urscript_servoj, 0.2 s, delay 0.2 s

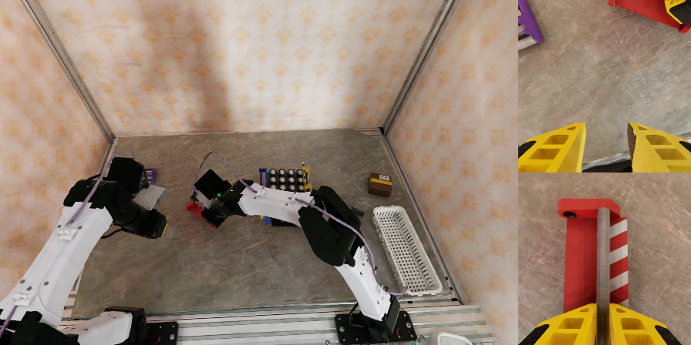R joints 53 129 100 -31 3 -1, 335 130 62, 34 37 -86, 79 -61 6, 9. L joints -3 69 63 -70 3 11, 230 268 180, 24 -8 -97, -31 -95 0, 33. Camera -119 16 833, 62 -4 -78, -5 -100 2
servoj([0.9241, 2.2514, 1.7462, -0.5393, 0.0588, -0.0125]) # right
rq_move(231) # right
servoj([-0.0553, 1.2034, 1.1052, -1.2232, 0.0585, 0.1985]) # left
rq_move(165) # left

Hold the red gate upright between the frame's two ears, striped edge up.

servoj([1.0457, 1.9812, 1.3747, -0.3041, 0.2525, -0.2672]) # right
rq_move(255) # right
servoj([-0.0969, 1.2231, 1.1079, -1.2255, 0.1254, 0.2590]) # left
